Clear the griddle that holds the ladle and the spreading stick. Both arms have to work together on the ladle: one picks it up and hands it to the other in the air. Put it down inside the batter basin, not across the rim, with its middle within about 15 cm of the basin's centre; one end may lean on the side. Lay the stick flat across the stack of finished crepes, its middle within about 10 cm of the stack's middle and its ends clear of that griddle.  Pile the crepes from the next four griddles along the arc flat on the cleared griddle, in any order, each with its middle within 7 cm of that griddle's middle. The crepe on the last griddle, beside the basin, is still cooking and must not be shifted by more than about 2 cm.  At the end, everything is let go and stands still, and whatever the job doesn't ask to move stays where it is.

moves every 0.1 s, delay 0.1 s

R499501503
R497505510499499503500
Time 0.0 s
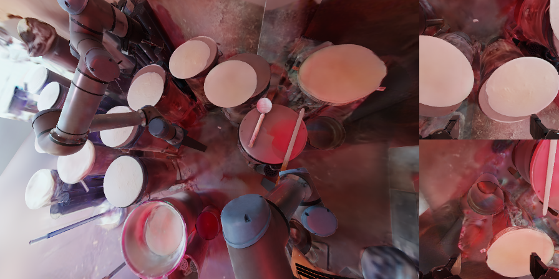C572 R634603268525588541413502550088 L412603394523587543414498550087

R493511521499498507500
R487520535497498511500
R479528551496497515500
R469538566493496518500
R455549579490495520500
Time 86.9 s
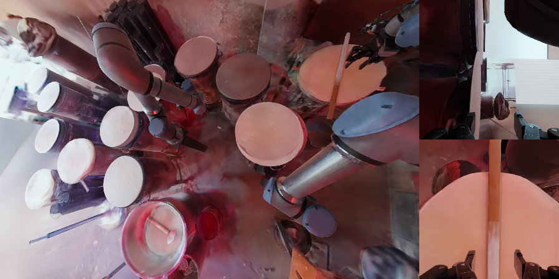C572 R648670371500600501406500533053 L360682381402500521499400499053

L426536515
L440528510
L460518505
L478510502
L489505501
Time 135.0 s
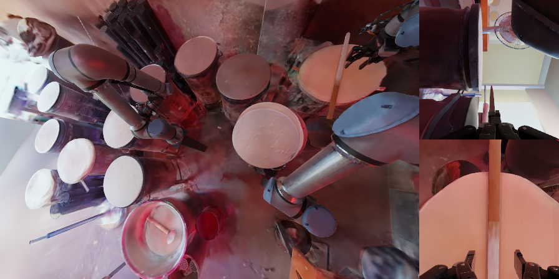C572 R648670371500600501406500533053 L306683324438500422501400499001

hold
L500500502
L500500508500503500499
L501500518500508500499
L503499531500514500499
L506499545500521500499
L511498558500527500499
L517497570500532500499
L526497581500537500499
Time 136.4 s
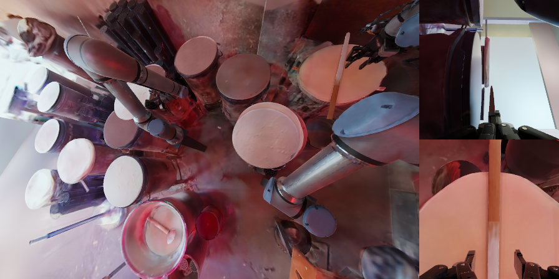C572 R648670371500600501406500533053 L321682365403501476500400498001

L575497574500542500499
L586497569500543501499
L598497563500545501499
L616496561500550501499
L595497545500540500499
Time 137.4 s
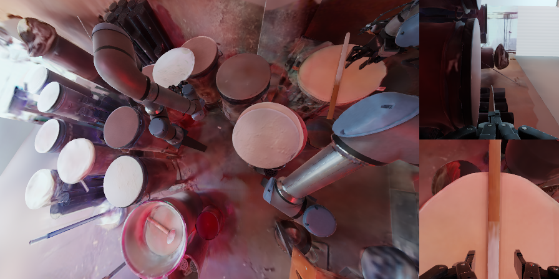C572 R648670371500600501406500533053 L382680399424500565499400499001

L608497495500538500499
L614498486500540501499
L614498478500540501499
L608498472500538501499
L597498468500534500499
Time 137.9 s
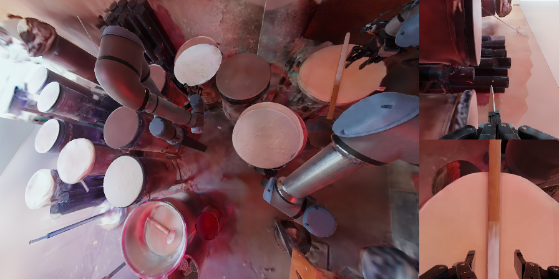C572 R648670371500600501406500533053 L415679396456500590499400500001

L582498468500530500499
L565498471500524500499
L546499478500517500499
L528499485500511500499
L516500491500506500499
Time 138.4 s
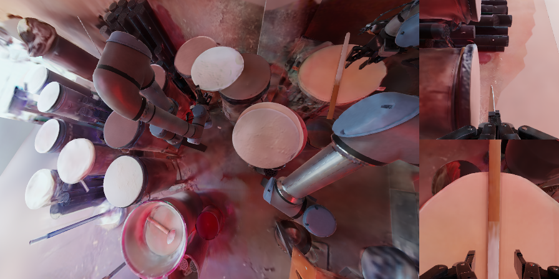C572 R648670371500600501406500533053 L436679388481500598499400500001

L508500495500503500499
L503500498
hold
hold
hold
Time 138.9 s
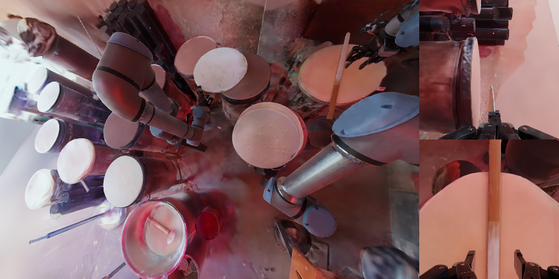C572 R648670371500600501406500533053 L438679387483500599499400500001

L504501499500502500499
L516502498500507500499
L533504495500516500499
L555506490500525500499
L575509481500535501499
L593510468500543501499
L605512452500550501499
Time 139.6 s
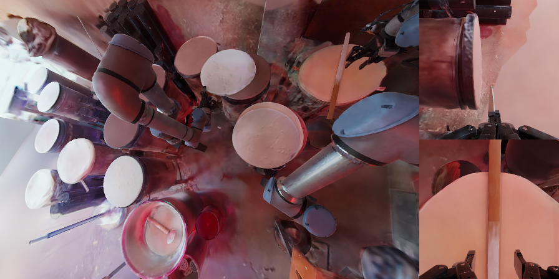C572 R648670371500600501406500533053 L453680384507500600499400501001

L611512434500555500499
L610512416500558500499
L582509430500545500499
L575509420500545500499
L565509413500544500499
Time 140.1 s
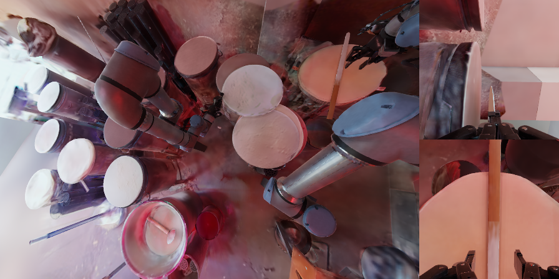C572 R648670371500600501406500533053 L483684364557500582499400501001

L560509405500545500499
L551508404500543500499
L540507413500538500499
L527505433500528500499
L516504455500519500499
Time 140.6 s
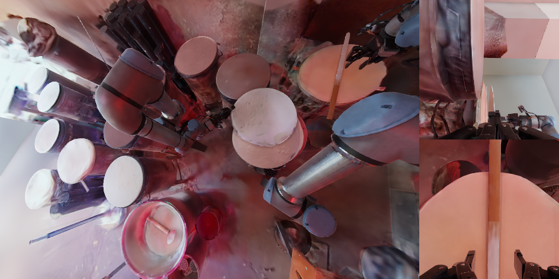C572 R648670371500600501406500533053 L500686338587500550499400502001

L508502474500511500499
L504502487500505500499
L502501494
L501501498
hold
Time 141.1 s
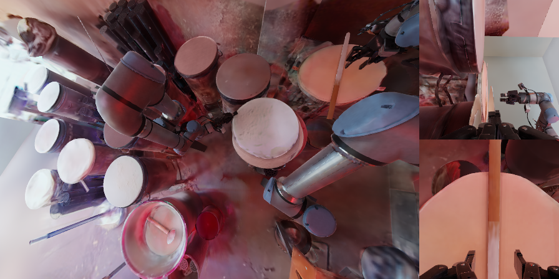C572 R648670371500600501406500533053 L502686331591500542500400502001

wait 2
L500508500
L500522500
L500529500
L499526500
L499518501
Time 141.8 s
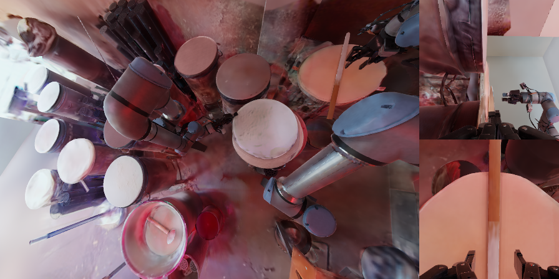C572 R648670371500600501406500533053 L502691331591500542500400502001

L499511501
L499505501
L500502501
hold
hold
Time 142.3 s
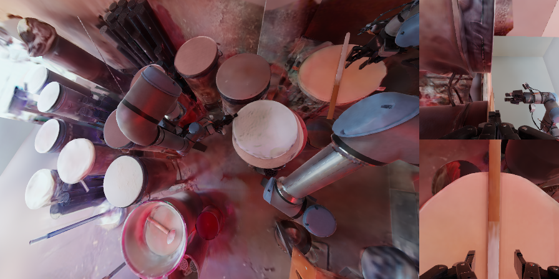C572 R648670371500600501406500533053 L502694331591500542500400502001

L500500501501500500540
L500500500501500500540
L500500500501500500540
L500500500500500500540
L499500500500500500538
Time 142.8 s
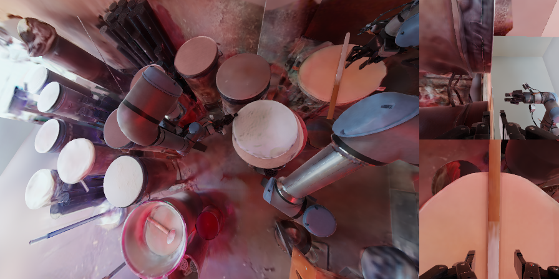C572 R648670371500600501406500533053 L502694331591500542500400501029

L499500500500500500523
L499500500500500500512
L500500500500500500512
hold
hold
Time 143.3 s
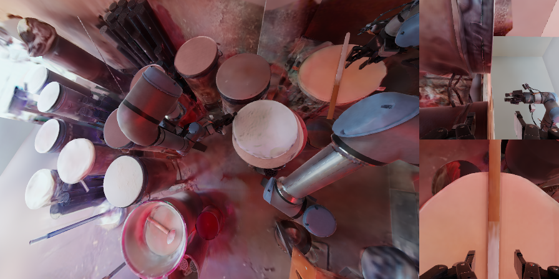C572 R648670371500600501406500533053 L502694331591500542500400501053

L490492511
L469480532
L457474543
L462478538
L472485527
L484492515
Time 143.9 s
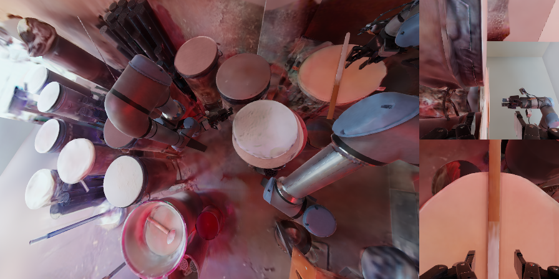C572 R648670371500600501406500533053 L493689340591500542500400501053

L492496507
L496498503
L498499502
hold
hold
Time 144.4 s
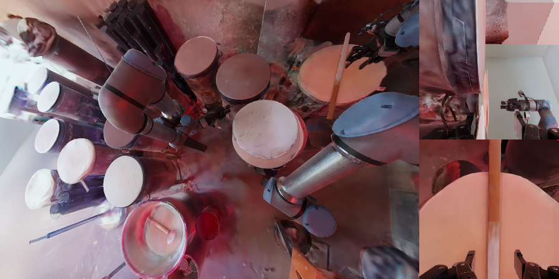C572 R648670371500600501406500533053 L491688342591500542500400501053

hold
hold
hold
hold
hold
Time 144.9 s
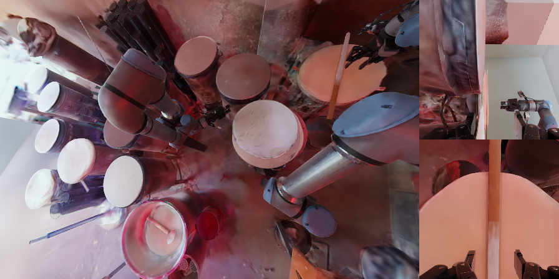C572 R648670371500600501406500533053 L491687342591500542500400501053

hold
hold
hold
hold
hold
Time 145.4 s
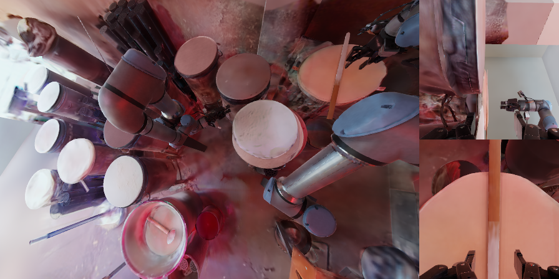C572 R648670371500600501406500533053 L491688342591500542500400501053

hold
hold
hold
hold
hold
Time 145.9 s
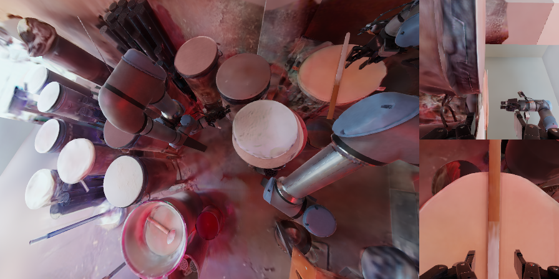C572 R648670371500600501406500533053 L491688342591500542500400501053

done
